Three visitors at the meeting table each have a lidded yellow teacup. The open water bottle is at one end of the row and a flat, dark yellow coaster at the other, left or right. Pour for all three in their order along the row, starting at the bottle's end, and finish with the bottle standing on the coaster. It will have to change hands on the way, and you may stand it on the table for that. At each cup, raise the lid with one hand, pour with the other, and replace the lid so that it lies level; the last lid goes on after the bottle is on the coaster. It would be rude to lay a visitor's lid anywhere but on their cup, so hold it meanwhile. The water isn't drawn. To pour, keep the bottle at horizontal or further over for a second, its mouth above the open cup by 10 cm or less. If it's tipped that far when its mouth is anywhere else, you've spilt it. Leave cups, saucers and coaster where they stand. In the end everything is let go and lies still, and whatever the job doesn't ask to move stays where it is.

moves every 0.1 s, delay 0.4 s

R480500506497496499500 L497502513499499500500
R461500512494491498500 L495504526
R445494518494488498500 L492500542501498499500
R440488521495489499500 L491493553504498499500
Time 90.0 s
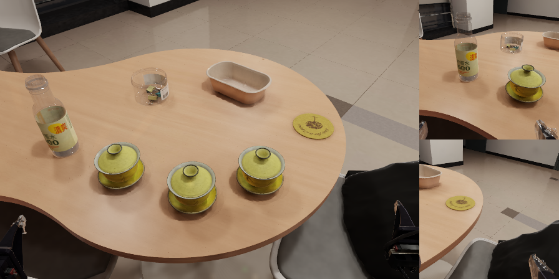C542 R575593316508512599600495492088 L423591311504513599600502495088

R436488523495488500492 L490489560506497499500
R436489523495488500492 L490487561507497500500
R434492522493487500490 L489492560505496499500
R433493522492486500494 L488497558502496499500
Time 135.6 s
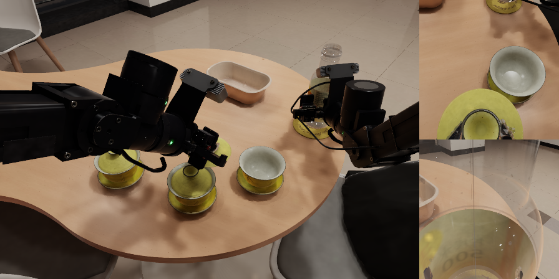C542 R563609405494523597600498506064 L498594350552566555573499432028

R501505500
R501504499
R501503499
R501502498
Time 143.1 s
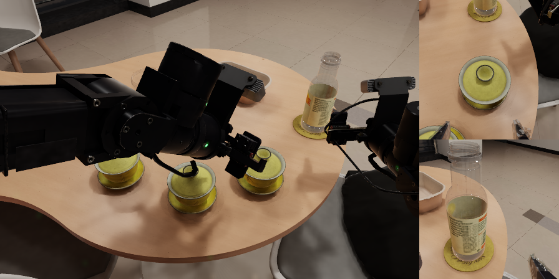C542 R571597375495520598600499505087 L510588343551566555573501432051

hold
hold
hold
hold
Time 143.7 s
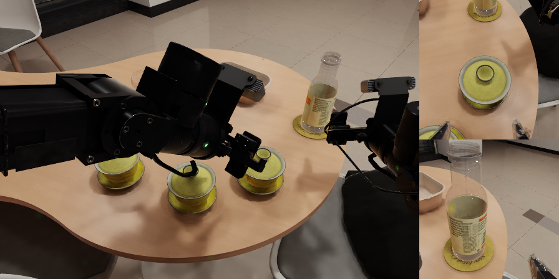C542 R571597375495520598600499505087 L510588343551566555573501432051

done
